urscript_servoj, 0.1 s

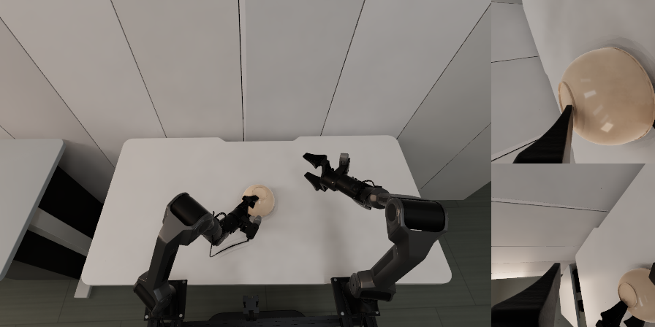R joints -11 102 -38 -60 -59 112, 392 -188 221, 72 65 -23, -14 -19 -97, 99. L joints -50 128 -35 0 -54 90, 317 14 54, 64 -56 -52, -39 35 -85, 82. Camera -95 30 996, 55 0 -84, -2 -100 -2
servoj([-0.1856, 1.7797, -0.6592, -1.0412, -1.0248, 1.9504]) # right
rq_move(1) # right
servoj([-0.8721, 2.2315, -0.6042, 0.0072, -0.9382, 1.5683]) # left
rq_move(46) # left

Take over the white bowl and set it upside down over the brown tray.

rq_move(0) # right
servoj([-0.8729, 2.2652, -0.6195, 0.0048, -0.9706, 1.5710]) # left
rq_move(152) # left
